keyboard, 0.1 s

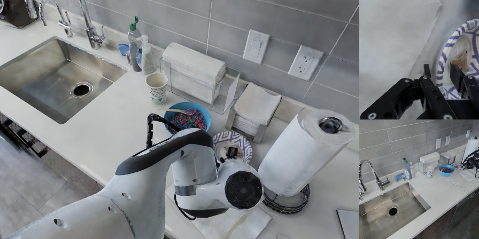R 153 687 349, 11 83 55, 19 -56 81, 34. Camera 724, 0 78 62, 100 0 0

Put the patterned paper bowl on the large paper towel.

-
